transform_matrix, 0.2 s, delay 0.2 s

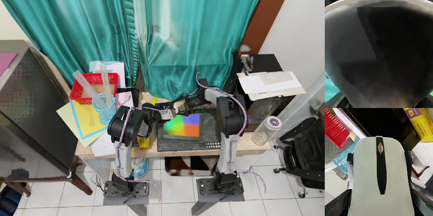R 384 -24 252, -1 91 -42, -65 -33 -68, 61. L 404 0 222, 65 -72 -25, -64 -33 -70, 55. Camera -198 49 1098, 57 -1 -82, -3 -100 -1
right matrix: 0.758 -0.652 -0.009 0.384 -0.271 -0.327 0.905 -0.024 -0.594 -0.683 -0.425 0.252; gripper: 0.061
left matrix: -0.413 -0.637 0.651 0.404 -0.614 -0.333 -0.716 0.000 0.673 -0.695 -0.253 0.222; gripper: 0.055

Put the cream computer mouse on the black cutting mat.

right matrix: 0.763 -0.646 -0.005 0.382 -0.271 -0.327 0.905 -0.024 -0.586 -0.690 -0.425 0.252; gripper: 0.054
left matrix: -0.402 -0.639 0.656 0.405 -0.625 -0.332 -0.706 0.002 0.669 -0.694 -0.266 0.219; gripper: 0.085
